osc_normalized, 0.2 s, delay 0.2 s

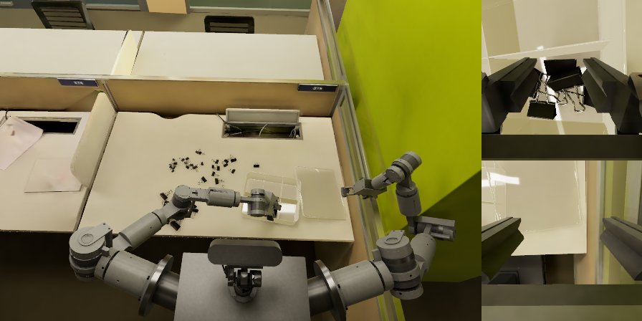R 402 -478 272, 24 3 -97, -4 -100 -4, 74. L 413 -157 50, 18 -31 -93, -94 23 -26, 46. Camera -178 8 1437, 54 1 -84, 4 -100 1

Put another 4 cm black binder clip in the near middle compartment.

[0.000, 0.000, 0.000, 0.000, 0.000, 0.000, -1.00, -0.005, 0.002, 0.055, 0.000, 0.000, 0.000, -0.21]
